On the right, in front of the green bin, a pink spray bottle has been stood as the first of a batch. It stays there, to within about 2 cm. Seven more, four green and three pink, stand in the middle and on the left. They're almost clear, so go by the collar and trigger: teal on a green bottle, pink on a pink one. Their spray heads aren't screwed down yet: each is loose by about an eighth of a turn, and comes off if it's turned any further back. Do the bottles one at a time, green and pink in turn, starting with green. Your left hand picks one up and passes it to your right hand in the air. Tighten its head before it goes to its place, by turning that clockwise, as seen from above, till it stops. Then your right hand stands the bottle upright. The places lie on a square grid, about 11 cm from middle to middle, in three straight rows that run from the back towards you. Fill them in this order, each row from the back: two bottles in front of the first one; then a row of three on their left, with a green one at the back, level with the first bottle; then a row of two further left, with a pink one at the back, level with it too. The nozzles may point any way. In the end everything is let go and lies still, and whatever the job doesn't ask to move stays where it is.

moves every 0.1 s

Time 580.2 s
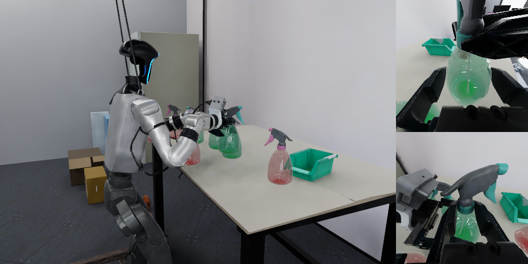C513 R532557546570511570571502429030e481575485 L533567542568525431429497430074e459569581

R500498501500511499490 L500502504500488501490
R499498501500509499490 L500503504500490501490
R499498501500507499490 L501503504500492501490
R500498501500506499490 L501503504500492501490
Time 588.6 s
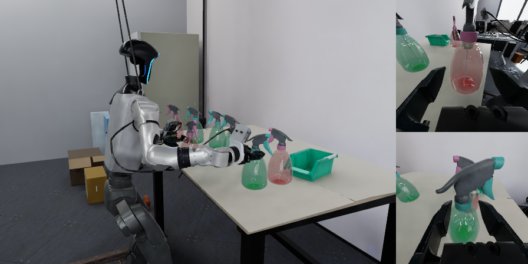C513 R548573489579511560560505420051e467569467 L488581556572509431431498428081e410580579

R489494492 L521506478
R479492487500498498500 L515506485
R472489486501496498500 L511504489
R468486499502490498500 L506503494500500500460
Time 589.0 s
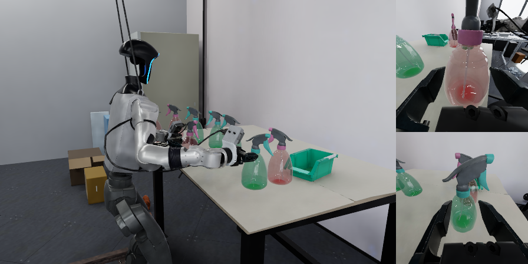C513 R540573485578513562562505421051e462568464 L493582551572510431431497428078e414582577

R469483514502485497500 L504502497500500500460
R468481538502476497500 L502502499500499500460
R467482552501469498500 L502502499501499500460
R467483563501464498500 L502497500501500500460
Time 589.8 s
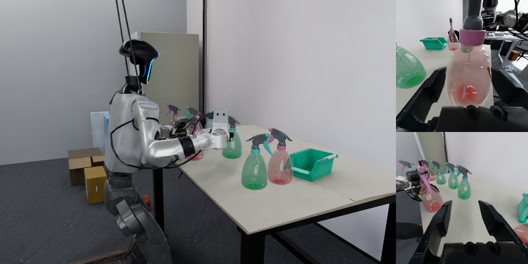C513 R520563521517509598599501483051e471565466 L497577553565510425424500435073e423581582

R471491563502464502500 L529484524499517502490
R475494553501469502500 L527487522498514502490
R480498543500475503500 L521491519498511502490
R486502529500483502500 L513494513498506501490
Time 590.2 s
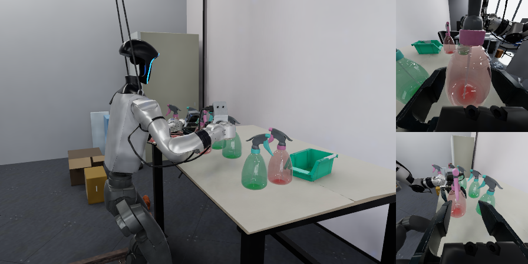C513 R513559539481507598598502519051e483565474 L505572558550510414414497449073e437577589

R490501520500488502500 L510495510499504500490
R495501510500494501500 L505496505
R498499505501497500500 L504495503
R499498502 L503495502
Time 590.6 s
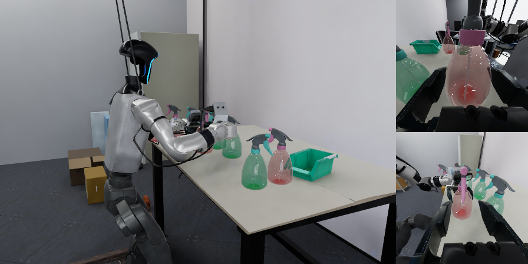C513 R511560543474508596597504525051e486565477 L507572560548510413413495452073e440575590

R499496502 L503495502
R499496502 L503495502
R499496501 L503495501
R499496501 L503495501
R499496501 L503495501
R499496502 L503495501
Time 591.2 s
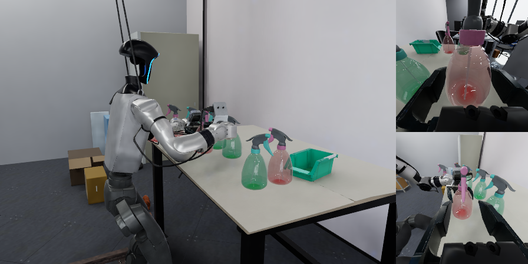C513 R511561543474508596597504525051e486565477 L507572560548510413413495452073e440575590

R499496502 L503495501
R499496502 L503496501
R499496501 L502497501
R499496501 L501498501
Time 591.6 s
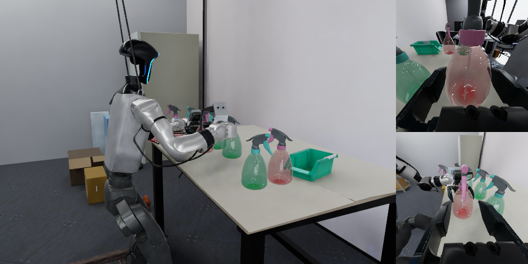C513 R511560543474507596597504526051e486565477 L507572560548510413413497452073e441575590

R500496501 L501498501
R500496501 L501498501
R500496501 L501498501
R500497501 L501498501
R500497501
R500497501
R500497501
R500497501
R500497501
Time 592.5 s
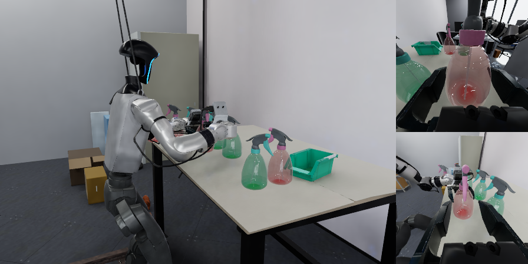C513 R511560543474507596597503526051e486565477 L507571560548509413413497451073e441575590

hold
hold
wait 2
R498501507
R496502515
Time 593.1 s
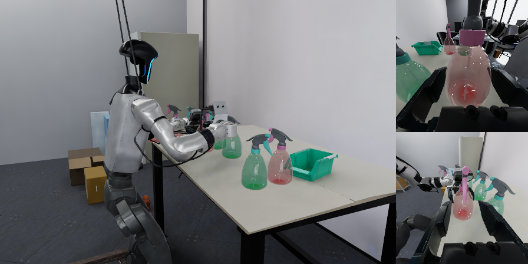C513 R511559544474506596596502526051e486565478 L507571560548509413413497451073e441575590

R490504531499499499500
R486505542
R485505543
R487506537
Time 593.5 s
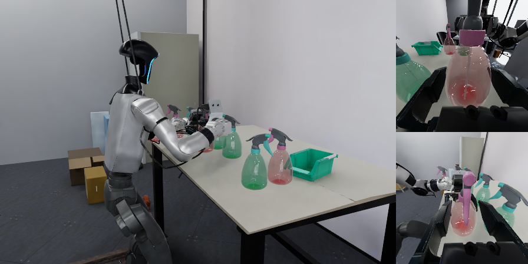C513 R507560558473506596596501527051e488568484 L507571560548509413413497451073e441575590

R491505526
R492504518
R496503509498500500460
R497502504499500500460
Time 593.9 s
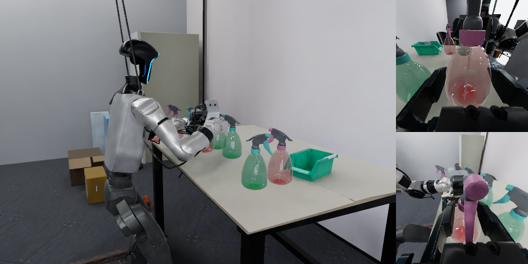C513 R505561563473507596596502527034e489568488 L507571560548509413413497452073e441575590

R498501502499500499462
R498501501499500500470
R498501501500499500470
R498501500500499500470
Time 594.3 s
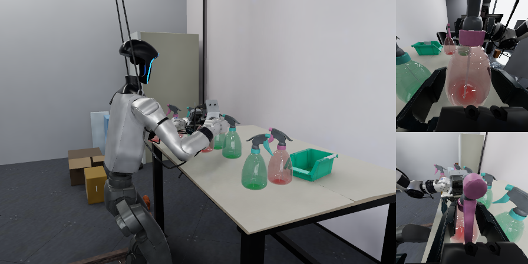C513 R505561563474508596597502526030e489568488 L507571560548509413413497451073e441575590

R498501500
hold
R499500501500504500490 L500501499500495500490
R499499501500508500490 L500502500500491500490
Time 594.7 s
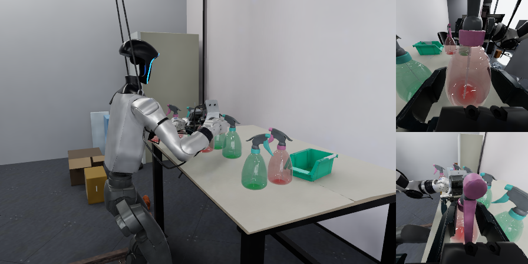C513 R505561564476508597597501524030e489569488 L508572561551509415414497449073e440575590

R499499500500514500490 L500501499500485500490
R499498500500517500490 L501500500500482500490
R499497500501518500490 L501499500501481500490
R500497501501518500490 L501499501501481500490
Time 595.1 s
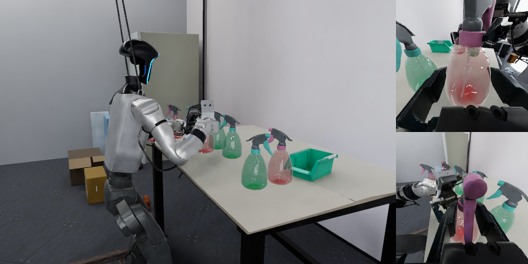C513 R505561564496509600600501504030e484572485 L508572561567509427427496432073e433579587

R501497501501516500490 L501500501501483500490
R501497501501515500490 L501501501501485500490
R500497500501512500490 L500502501501488501490
R499497500501509500490 L500503500501490501460
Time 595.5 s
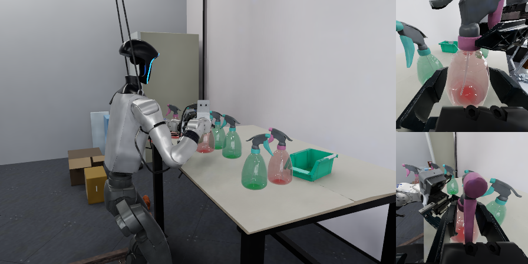C513 R506561564513510599599501487030e481574485 L508570561579508439439497421069e429581584

R499497500502507500490 L500504500501492502460
R499498500502506500490 L500506500501493502460
R498499500501505500490 L499507500500494503460
R498499501501504500490 L499507500500494502490
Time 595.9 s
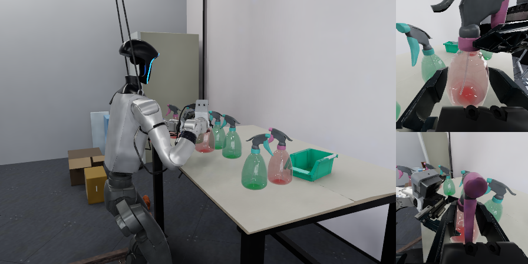C513 R506561563520509598598501480030e480576485 L509570561583507445445497417068e428582582

R498499501 L499507500500496503490
R498499501 L499507500501498503490
R498499501 L499507500501499503490
R498499501 L499508500501499503490
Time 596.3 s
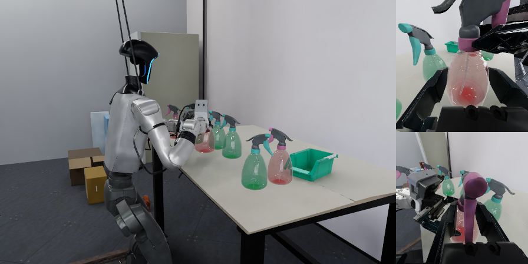C513 R506561564521509597598501478030e479576485 L509570561584508446447497416067e428582581

R498499501 L499508500
R498498501 L499508500
R498499501 L499507500
R498499500 L499507499
R498499500 L499507499
R498498501 L499507500
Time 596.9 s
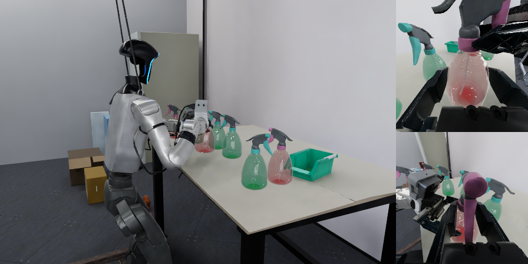C513 R507561564522509597598501478030e479576485 L509570561584508447447497415067e428582581

R498498501 L499507500
R498498501 L499507500
R498498501 L499507500
R498498501 L499507500
R498498501 L499507500
R498497501 L499506500
R498497500 L499505500
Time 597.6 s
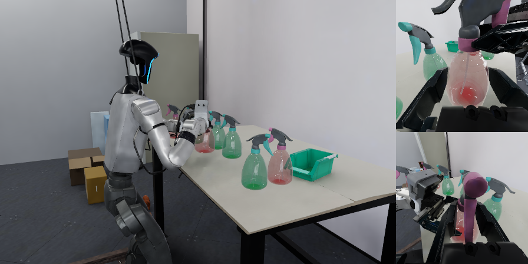C513 R506562564522510597597502478030e479576485 L509570562584508447447498415067e427583581

R498497500 L499505500
R498497500 L499505500
R498497500 L499505500
R498497501 L499505500
R499496501 L499504500
R499496501 L500504500
R499496501 L500504500
R499496501 L500504500
R499496501 L500504500500500501516
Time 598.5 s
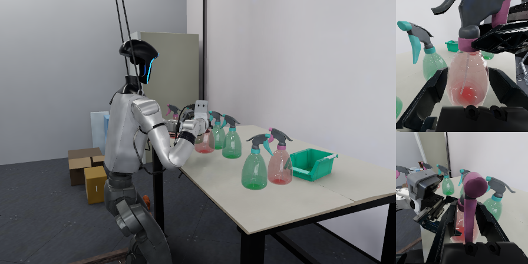C513 R506562563522510597597502478030e479576485 L509570561584509447447498415067e427583581

R499496501 L500504501500500501516
R499496501 L500503501500500501514
L499498499
R500503499 L499497499
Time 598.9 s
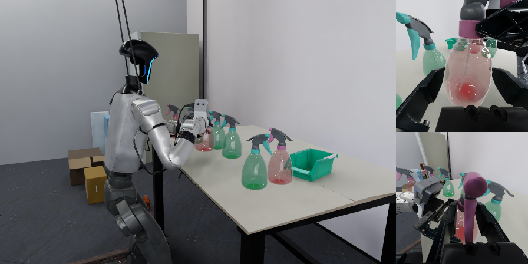C513 R506560564522507597598501478030e479576485 L509573562585511448448497415081e427583581

R500503499 L499496499
R500503499 L500496499
R500503499 L494496502
R500503499 L488495506
R503504491498502501490 L478494513
R505505483498503501490 L473490518
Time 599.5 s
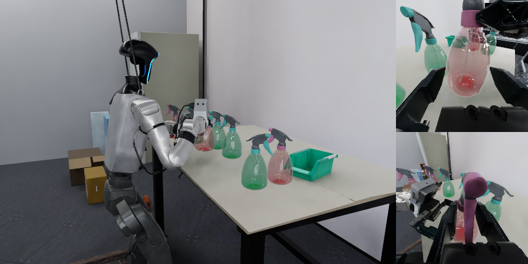C513 R506560562522507597598501478030e478576484 L504574565584513448448496415081e423582581

R509507463498505501490 L480490520500499497500
R513506448499507501490 L489490519500498497500
R516502433499511500490 L510497518501496498500
R517498426500513500490 L526504518501494500500
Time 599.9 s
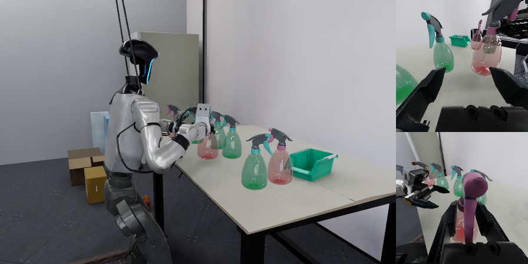C513 R510563544531510594595503468030e468573472 L502574571586513451451496413081e421581583

R517497422500515499490 L545512519502491500500
R517496421501517498490 L554519519502490501500
R517497420500520499490 L549519517501492500500
R516498419500522499490 L540518515501493500500
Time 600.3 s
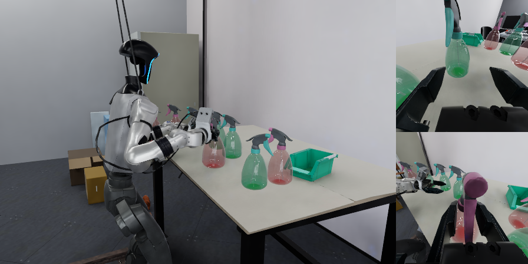C513 R515563517550510586586503449030e452569465 L519580577590516460460496408081e434581583

R516501418500523500490 L526511510500496499500
R516505418500523500490 L518504506500497498500
R514510425500522501490 L509498503
R512515431499520502490 L505494501501500497500
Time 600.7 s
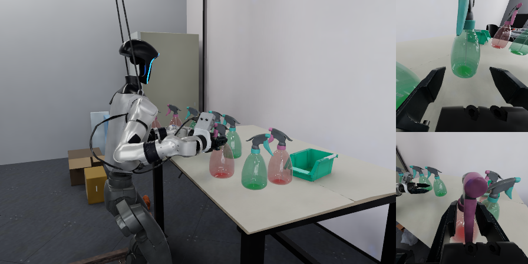C513 R520564492570506571571504430030e445568464 L524584579592517464464495407081e438580583

R509519446498516502490 L503492500501501496500
R507520457498512503490 L503491499501501496500
R503519473498508502490 L503491499501501496500
R501517483498505502490 L503490499501501497500
